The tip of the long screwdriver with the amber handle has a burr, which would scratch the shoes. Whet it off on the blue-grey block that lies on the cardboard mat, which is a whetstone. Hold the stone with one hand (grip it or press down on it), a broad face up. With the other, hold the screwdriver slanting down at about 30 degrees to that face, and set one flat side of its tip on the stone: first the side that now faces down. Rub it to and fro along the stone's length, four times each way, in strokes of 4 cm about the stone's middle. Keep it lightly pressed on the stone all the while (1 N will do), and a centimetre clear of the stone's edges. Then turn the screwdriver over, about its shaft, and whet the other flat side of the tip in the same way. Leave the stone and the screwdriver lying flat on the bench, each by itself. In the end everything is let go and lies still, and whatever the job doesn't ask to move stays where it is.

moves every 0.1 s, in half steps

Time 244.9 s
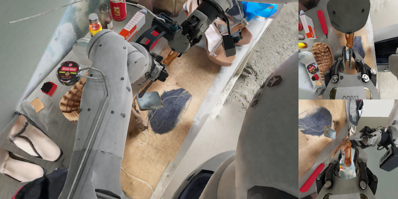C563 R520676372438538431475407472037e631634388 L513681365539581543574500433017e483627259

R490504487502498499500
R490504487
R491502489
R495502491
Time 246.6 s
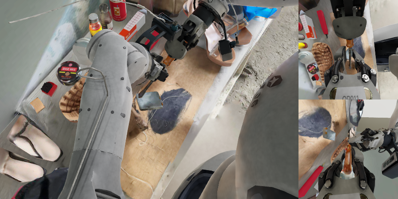C563 R518677369439539431475408471016e629636387 L513681365539581543574500433017e483627259

R502500499500500500485
R502500499500500500485
L501500502500500500519
L501500502500500500519
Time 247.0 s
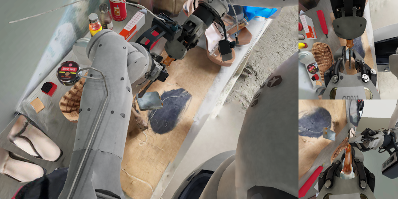C563 R518677369439539431475408471016e629636387 L513681365539581543574500433018e483627259

L501500502500500500517
hold
hold
hold
hold
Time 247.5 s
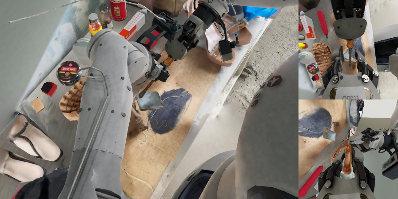C563 R518677369439539431475408471016e630635388 L513681365539581543574500433035e483627259

R520496522 L487496487498492501514
R540490545503500498490 L475492474498486501514
R544492560504502495490 L473490468498484501510
R544496557509502493490 L484502479498480501509
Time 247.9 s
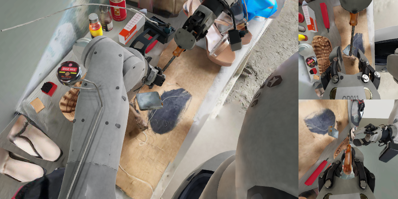C563 R525676377440541431473409469016e633630389 L508680361533582546581500441050e481628254

R547504560514502489490 L495514491500476500508
R542502554516502488490 L499520493498478501505
R540508552519502482490 L498524491497472500509
R545516554524502479490 L497526492497466500508
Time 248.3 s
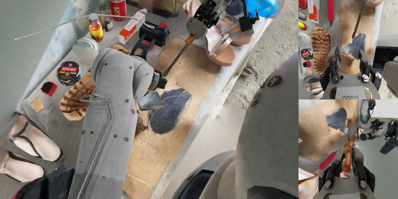C563 R533677386444553437465415460016e637622392 L507683361525583551590500456058e483631251

R527508535516502488490 L497530490497464500513
R507502512505502496490 L498528491496464501509
L499530488496464501513
L503528490497466500509
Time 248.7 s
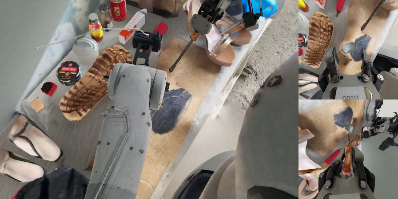C563 R537678390447560441460420455016e638618393 L504689359509584553598501482073e486636248

L503530490496466498514
L501530492496464498510
L501530492497464500515
L503530490497464500510
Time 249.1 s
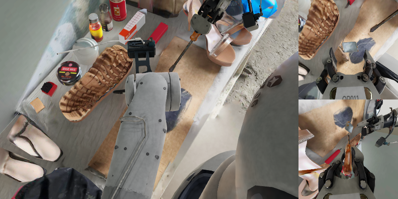C563 R537678390447560441460420455016e638619393 L503695358493585552599501513092e492641248

L503542490496466498514e541530504
L503552490496470498510e545530506
L504540492496482498506
L503532498499494498500
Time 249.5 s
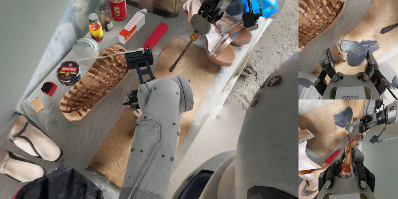C563 R537678390447560441460420455016e638619393 L503702356485586548596500529103e498645248

L500532500
L501538494
L502530496
L503524498
